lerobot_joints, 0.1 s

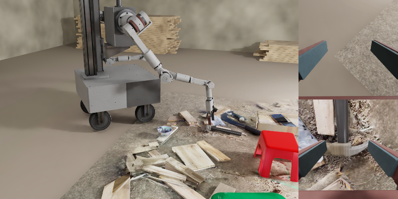R joints 126 -80 -72 -38 -6 67 33, 605 -510 70, 12 -11 -99, -78 -63 -2, 77. L joints -80 -89 102 -103 14 46 -17, 646 395 238, 75 1 -66, 0 -100 -2, 78. Torso joints 86. Base. Camera -604 -2114 972, 37 86 -34, 92 -39 0
{"right_j1.pos": 126.2, "right_j2.pos": -79.5, "right_j3.pos": -72.2, "right_j4.pos": -38.3, "right_j5.pos": -6.1, "right_j6.pos": 67.5, "right_j7.pos": 32.7, "right_grip.pos": 99, "left_j1.pos": -80.3, "left_j2.pos": -88.6, "left_j3.pos": 102.2, "left_j4.pos": -102.8, "left_j5.pos": 14.2, "left_j6.pos": 46.1, "left_j7.pos": -16.8, "left_grip.pos": 100, "t1.pos": 86.0, "forward.pos": 0.0, "left.pos": 0.0, "turn_left.pos": 0.0}

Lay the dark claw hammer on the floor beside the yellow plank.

{"right_j1.pos": 129.1, "right_j2.pos": -79.3, "right_j3.pos": -73.2, "right_j4.pos": -35.6, "right_j5.pos": -7.8, "right_j6.pos": 67.0, "right_j7.pos": 33.3, "right_grip.pos": 100, "left_j1.pos": -80.3, "left_j2.pos": -88.6, "left_j3.pos": 102.2, "left_j4.pos": -102.8, "left_j5.pos": 14.2, "left_j6.pos": 46.1, "left_j7.pos": -16.8, "left_grip.pos": 100, "t1.pos": 86.0, "forward.pos": 0.0, "left.pos": 0.0, "turn_left.pos": 0.0}
